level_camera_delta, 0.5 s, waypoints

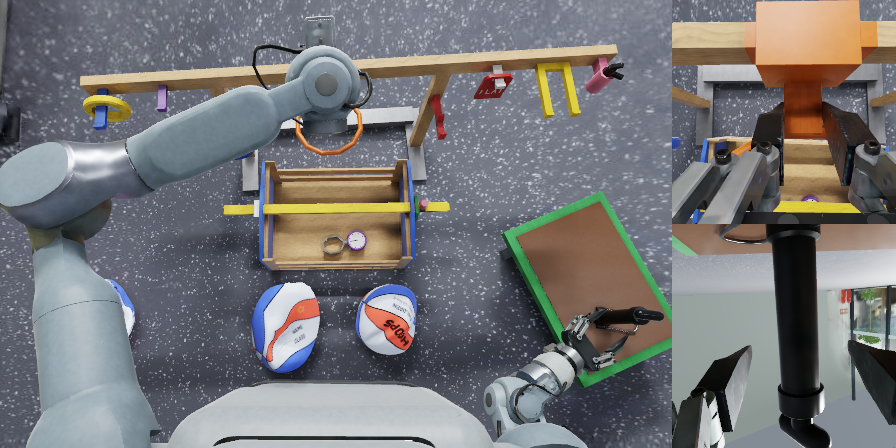R 580 981 20, 84 18 51, -52 0 86, 65. L -22 768 451, -1 87 50, 100 -2 6, 24. Camera 1213, -1 97 24, 100 1 0

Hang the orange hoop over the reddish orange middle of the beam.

R508502503500501500501 L506498506501500502488
